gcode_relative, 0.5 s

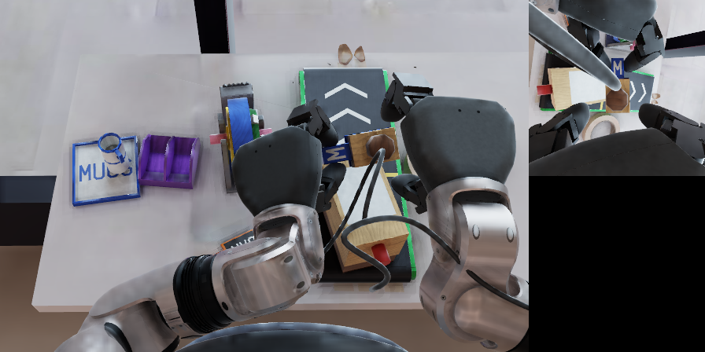R 299 -110 224, 47 26 -84, 83 19 53, 51, tips -13 45 129, -15 105 126, -47 34 57. L 323 -53 166, 50 -68 -54, 83 19 53, 17, tips 23 66 119, 27 90 124, 51 33 44. Camera -14 10 694, 51 1 -86, 3 -100 0

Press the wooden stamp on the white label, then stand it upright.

T1 G91 G1 X19.7 Y8.3 Z-33.7 A2.1 B0.2 C1.7 S55.9
T2 G91 G1 X-0.3 Y0.1 Z-0.4 A0.0 B0.0 C0.0 S0.0
